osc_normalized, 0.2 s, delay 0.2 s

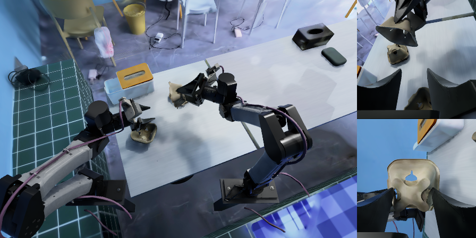R 359 -36 185, 50 85 -18, 15 -29 -95, 66. L 253 92 198, 45 -88 -12, -88 -41 -25, 45. Camera -142 -7 858, 49 -2 -87, -1 -100 1

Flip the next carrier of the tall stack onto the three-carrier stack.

[-0.049, 0.102, 0.032, 0.131, 0.045, -0.054, -0.16, 0.077, -0.117, 0.043, -0.148, 0.003, 0.016, -0.04]
